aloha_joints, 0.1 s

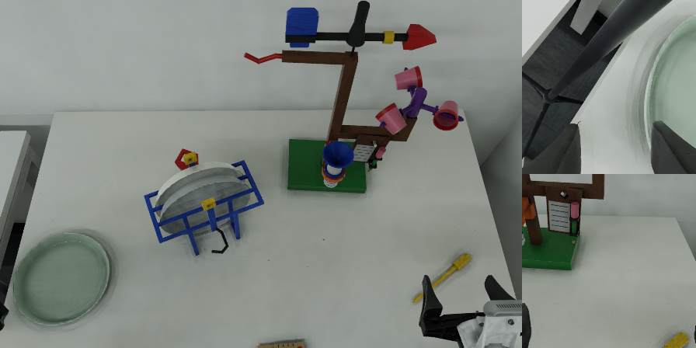R joints -4 14 -14 10 23 -11, 190 -295 213, 94 -2 -34, -1 -100 2, 88. L joints 73 87 -29 -62 41 83, 183 489 57, 58 4 -81, 52 -78 33, 36. Camera -12 5 912, 50 0 -87, 0 -100 0
[1.278, 1.519, -0.507, -1.076, 0.721, 1.441, 0.40, -0.071, 0.242, -0.239, 0.181, 0.409, -0.195, 0.99]

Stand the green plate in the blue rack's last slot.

[1.281, 1.520, -0.505, -1.074, 0.821, 1.443, 0.41, -0.071, 0.242, -0.239, 0.181, 0.409, -0.195, 1.00]
